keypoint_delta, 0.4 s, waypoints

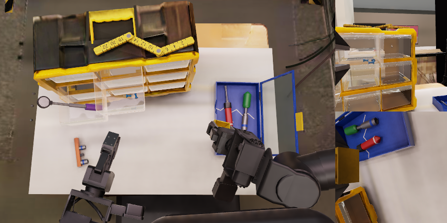R 148 803 101, -9 89 45, -96 -20 20, 46. L -135 723 64, 27 14 95, -4 99 -13, 21. Camera 975, 0 98 18, 100 0 0

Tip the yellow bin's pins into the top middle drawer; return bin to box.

R551602459517462552533487530 L500500500500504499501496500
